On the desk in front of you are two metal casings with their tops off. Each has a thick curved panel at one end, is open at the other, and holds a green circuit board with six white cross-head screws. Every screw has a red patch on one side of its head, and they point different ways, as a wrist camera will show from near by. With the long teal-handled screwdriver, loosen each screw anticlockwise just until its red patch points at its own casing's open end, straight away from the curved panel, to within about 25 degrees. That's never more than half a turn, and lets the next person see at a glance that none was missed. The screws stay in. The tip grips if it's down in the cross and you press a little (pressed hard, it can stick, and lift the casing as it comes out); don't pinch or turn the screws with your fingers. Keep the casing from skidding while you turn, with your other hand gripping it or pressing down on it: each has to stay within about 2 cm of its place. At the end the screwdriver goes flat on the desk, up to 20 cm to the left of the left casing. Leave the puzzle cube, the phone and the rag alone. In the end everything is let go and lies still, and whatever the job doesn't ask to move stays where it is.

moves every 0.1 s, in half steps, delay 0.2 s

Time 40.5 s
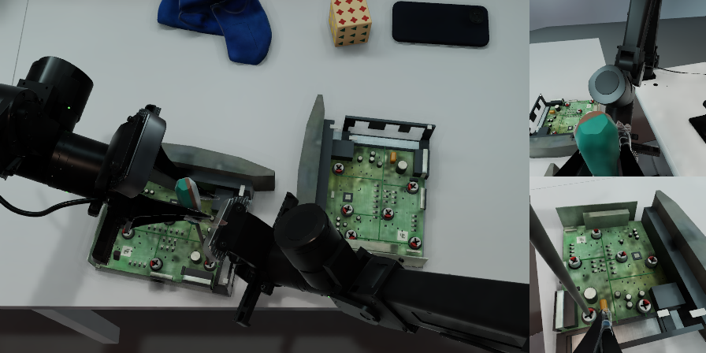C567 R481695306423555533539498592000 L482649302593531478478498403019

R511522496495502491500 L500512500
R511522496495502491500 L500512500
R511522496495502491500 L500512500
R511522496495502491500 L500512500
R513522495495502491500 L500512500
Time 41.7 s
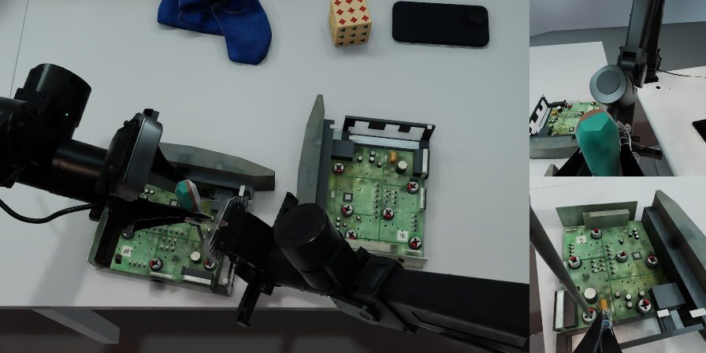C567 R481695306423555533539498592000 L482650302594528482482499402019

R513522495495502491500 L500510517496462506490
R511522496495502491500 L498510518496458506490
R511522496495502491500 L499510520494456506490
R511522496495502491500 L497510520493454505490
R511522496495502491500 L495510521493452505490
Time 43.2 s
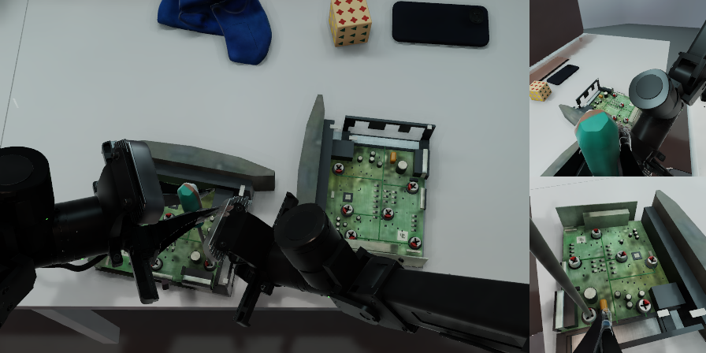C567 R481695306423555533539498592000 L483650304590529532533501406019

R513522495495502491500 L498508501
R511522496495502491500 L498508501
R511522496495502491500 L498508501
R513522495495502493500 L497508503498482501490
R513522495495502493500 L496508506498466501490
R513522495495502491500 L493510511496454501490
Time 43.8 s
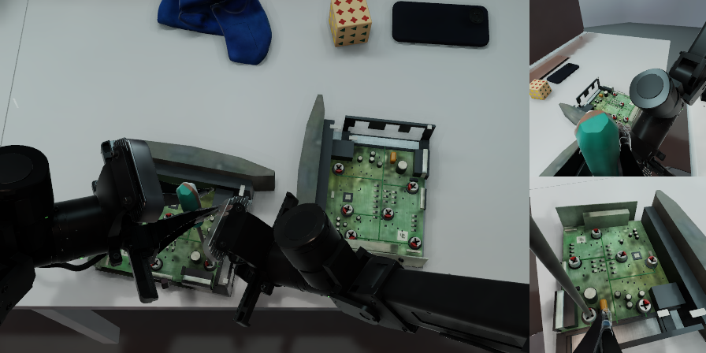C567 R481695306423555533539498592000 L483650304590530533535500406019

R511522496495502491500 L494508513496454501490
R511522496495502491500 L491508512496454501490
R511522496495502491500 L491508510496454501490
R511522496495502491500 L491508510496454501490
R511522496495502491500 L488508508496454501490
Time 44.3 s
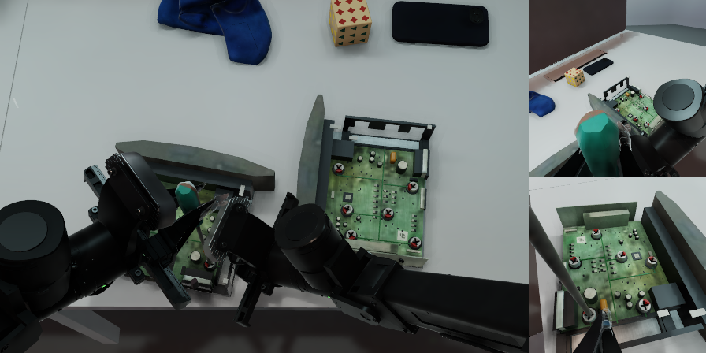C567 R481694306423555533539498592000 L483650305573530561564500423019

R511522496495502491500 L489508506496456501490
R511522496495502491500 L489508506496456501490
R511522496495502491500 L491508503496456501490
R511522496495502491500 L490508501498456501490
R511522496495502491500 L490508501498458501490
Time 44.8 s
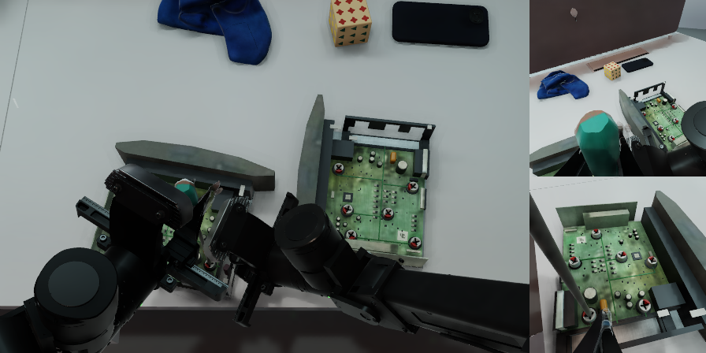C567 R481695306423555533539498592000 L482650307543530585589500455019

R511522496495502491500 L490508501498460501490
R511522496495502491500 L491508499498460501490
R511522496495502491500 L491508499498458501490
R511522496495502491500 L493508498497460499490
R511522496495502491500 L492508496497462499490
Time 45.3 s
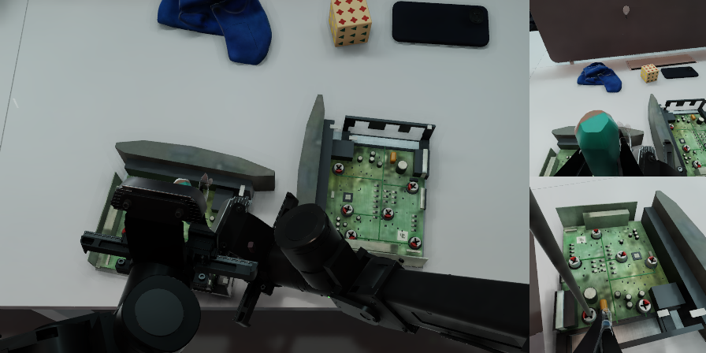C567 R481695306423555533539498592000 L481650308513530595599500486019

R511522496495502491500 L497500497496478499490
R511522496495502491500 L499490496496494499490
R511522496495502491500 L502482495
R513522495495502491500 L503474497
R511522496495502491500 L504480499
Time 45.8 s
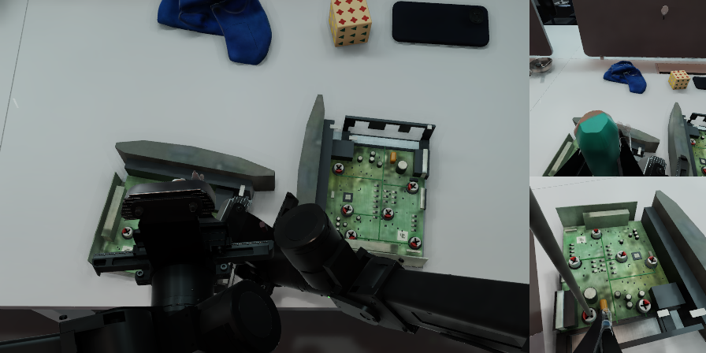C567 R481695306423555533539498592000 L480650308492530595600501509019

R511522496495502491500 L504488501
R511522496495502491500 L507488502499502492490
R511522496495502491500 L509486501500502489490
R511520496495502491500 L511486500500502489490
R513522495495502491500 L511486500500502489490
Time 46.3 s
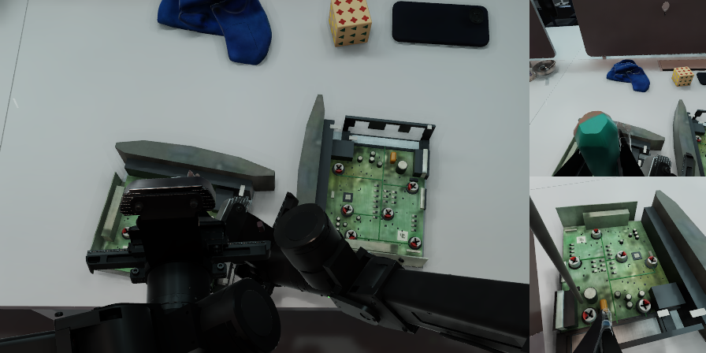C567 R481695306423555533539498592000 L479649308491531595600505508019

R513522495495502491500 L507488502501500491490
R511522496495502493500 L504494501500500494490
R511522496495502493500 L504496499
R513522495495502491500
R513522495495502491500
